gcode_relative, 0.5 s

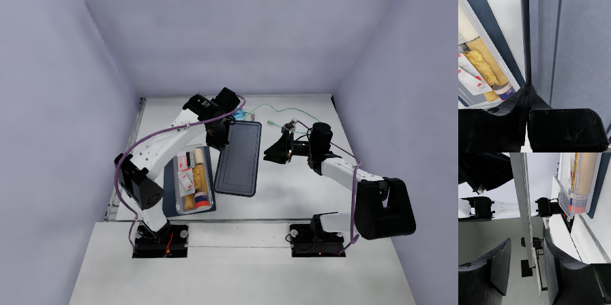R 248 -104 220, 15 98 -10, -1 -10 -100, 38. L 278 69 222, 31 -12 -94, -16 -98 7, 2. Camera -114 37 846, 51 0 -86, 0 -100 0

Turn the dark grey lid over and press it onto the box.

T1 G91 G1 X3.4 Y17.0 Z-2.5 A0.0 B-0.1 C-0.2 S38.3
T2 G91 G1 X0.0 Y0.0 Z0.0 A0.0 B0.0 C0.0 S0.0
